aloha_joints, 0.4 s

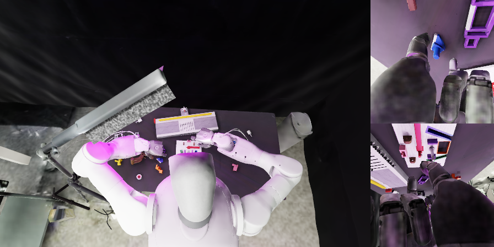R joints 78 -51 -5 106 -118 3 3, 400 -30 124, 12 26 -96, -67 -69 -27, 23, tips -43 -79 197, -42 -110 197, -26 -79 97, -5 -80 91, 14 -85 82. L joints 119 -46 -69 100 -128 -30 18, 336 218 47, 4 9 -100, 26 -96 -7, 60, tips -49 69 195, -49 140 196, -22 83 95, -3 85 90, 15 90 78. Camera 7 29 1301, 40 1 -91, 1 -100 -1
[2.074, -0.799, -1.207, 1.748, -2.226, -0.516, 0.317, 0.62, -0.049, 0.069, 0.195, -0.049, 0.140, 0.196, -0.022, 0.083, 0.095, -0.003, 0.085, 0.090, 0.015, 0.090, 0.078, 1.357, -0.886, -0.092, 1.852, -2.064, 0.059, 0.052, 0.24, -0.043, -0.079, 0.197, -0.042, -0.110, 0.197, -0.026, -0.079, 0.097, -0.005, -0.080, 0.091, 0.014, -0.085, 0.082]

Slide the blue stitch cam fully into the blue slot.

[2.040, -0.792, -1.174, 1.707, -2.249, -0.694, 0.488, 0.64, -0.049, 0.069, 0.195, -0.049, 0.140, 0.196, -0.022, 0.083, 0.095, -0.003, 0.085, 0.090, 0.015, 0.090, 0.078, 1.357, -0.886, -0.092, 1.852, -2.064, 0.059, 0.052, 0.25, -0.043, -0.080, 0.197, -0.042, -0.109, 0.197, -0.026, -0.079, 0.097, -0.005, -0.080, 0.091, 0.014, -0.085, 0.082]
